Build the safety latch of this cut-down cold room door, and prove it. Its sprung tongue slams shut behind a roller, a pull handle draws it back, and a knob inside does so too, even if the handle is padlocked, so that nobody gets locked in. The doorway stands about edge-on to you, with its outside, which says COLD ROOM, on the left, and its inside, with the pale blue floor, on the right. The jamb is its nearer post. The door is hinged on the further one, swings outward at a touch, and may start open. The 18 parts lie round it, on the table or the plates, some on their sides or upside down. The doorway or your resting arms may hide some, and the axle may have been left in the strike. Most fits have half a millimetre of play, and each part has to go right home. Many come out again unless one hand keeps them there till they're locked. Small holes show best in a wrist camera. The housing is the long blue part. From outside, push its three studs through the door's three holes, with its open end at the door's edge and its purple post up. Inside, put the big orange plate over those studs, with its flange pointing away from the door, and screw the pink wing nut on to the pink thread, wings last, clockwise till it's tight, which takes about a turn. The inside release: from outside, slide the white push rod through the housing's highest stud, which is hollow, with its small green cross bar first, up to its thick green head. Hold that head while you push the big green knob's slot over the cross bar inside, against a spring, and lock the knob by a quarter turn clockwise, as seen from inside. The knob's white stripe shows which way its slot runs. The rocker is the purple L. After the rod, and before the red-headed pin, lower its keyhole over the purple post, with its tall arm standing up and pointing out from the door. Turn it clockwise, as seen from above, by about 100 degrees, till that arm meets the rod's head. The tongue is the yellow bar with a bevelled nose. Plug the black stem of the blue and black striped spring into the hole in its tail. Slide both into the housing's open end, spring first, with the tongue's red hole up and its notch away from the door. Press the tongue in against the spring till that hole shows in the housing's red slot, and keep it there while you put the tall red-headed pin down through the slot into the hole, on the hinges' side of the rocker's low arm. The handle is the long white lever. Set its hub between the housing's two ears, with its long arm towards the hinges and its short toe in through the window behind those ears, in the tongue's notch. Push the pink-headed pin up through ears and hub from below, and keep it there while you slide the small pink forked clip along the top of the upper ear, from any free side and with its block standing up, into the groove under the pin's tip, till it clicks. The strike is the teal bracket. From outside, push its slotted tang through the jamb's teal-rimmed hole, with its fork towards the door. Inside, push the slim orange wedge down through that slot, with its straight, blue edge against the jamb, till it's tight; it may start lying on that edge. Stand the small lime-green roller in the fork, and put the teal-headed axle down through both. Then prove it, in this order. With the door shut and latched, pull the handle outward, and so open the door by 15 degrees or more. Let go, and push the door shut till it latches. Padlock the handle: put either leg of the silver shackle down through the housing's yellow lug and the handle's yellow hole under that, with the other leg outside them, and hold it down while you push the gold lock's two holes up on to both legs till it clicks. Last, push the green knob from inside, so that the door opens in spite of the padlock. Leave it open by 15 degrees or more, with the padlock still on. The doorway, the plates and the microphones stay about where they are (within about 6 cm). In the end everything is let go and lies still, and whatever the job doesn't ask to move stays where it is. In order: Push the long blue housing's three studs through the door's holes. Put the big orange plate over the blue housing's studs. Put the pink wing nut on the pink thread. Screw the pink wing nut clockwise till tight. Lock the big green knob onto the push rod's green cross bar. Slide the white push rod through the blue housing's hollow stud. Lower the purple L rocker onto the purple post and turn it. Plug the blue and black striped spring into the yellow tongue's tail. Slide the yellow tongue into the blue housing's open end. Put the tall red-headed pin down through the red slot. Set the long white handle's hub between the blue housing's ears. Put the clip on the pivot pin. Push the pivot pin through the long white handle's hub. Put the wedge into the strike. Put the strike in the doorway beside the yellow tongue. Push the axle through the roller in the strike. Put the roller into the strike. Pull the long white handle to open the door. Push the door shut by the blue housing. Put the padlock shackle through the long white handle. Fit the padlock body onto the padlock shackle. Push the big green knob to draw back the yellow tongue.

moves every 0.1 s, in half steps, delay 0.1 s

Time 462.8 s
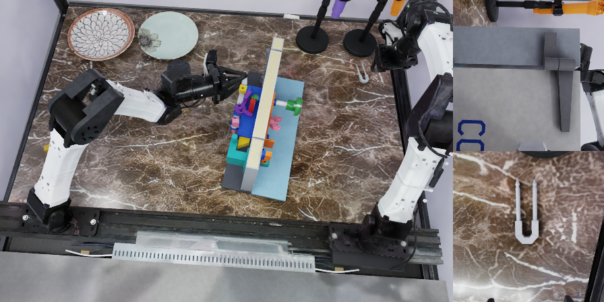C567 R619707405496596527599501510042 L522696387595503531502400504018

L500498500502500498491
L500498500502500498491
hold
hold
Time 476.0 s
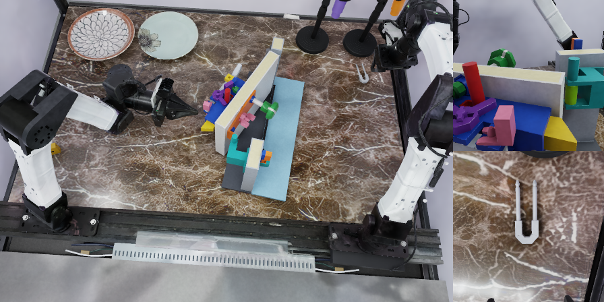C567 R619707405496596527599501510042 L491692355597498477477502403000

L567516479496480502500
L565520479494478504500
L565522477492476504500
L565520477492476504500
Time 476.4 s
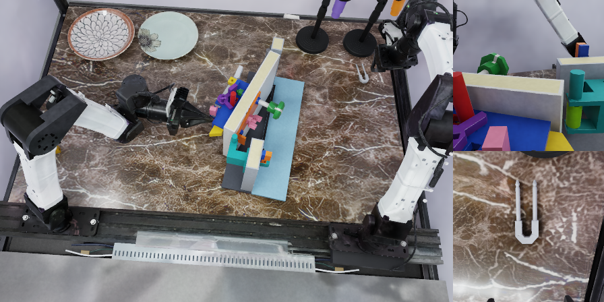C567 R619707405496596527599501510042 L500692350598498481481503402000

L545518488494480502500
L542518492494480502500
L538518494494480502500
L538518492494482504500
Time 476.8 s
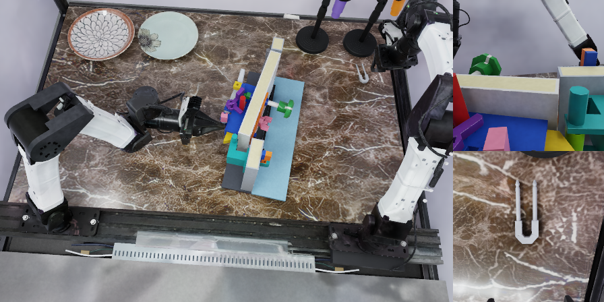C567 R619707405496596527599501510042 L507692346599498488488503401000

L535520486494488504500
L531520484494492504500
L529520485494494504500
L531520482494496504500
